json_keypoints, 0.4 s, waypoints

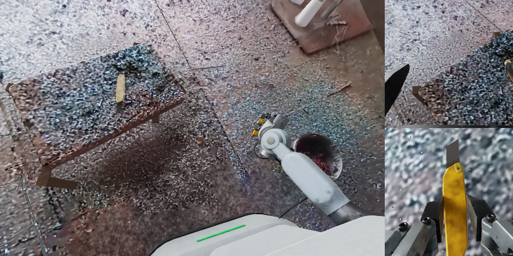R 384 -375 19, 42 -39 -82, -69 -72 -1, 26. L 535 448 519, 74 -32 -59, -38 -92 2, 101. Camera 191 161 864, 28 -23 -93, -26 -95 16
{"right": {"points": [333.4, -328.6, 117.1, 399.6, -358.8, 18.9, 367.7, -392.0, 18.5]}, "left": {"points": [446.3, 485.8, 590.1, 512.0, 391.5, 520.4, 558.1, 503.8, 517.7]}}

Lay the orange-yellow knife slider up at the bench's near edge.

{"right": {"points": [315.6, -279.4, 181.9, 387.3, -280.9, 85.2, 374.8, -294.8, 78.2]}, "left": {"points": [390.6, 412.0, 507.7, 462.6, 320.0, 458.7, 487.4, 391.7, 428.5]}}
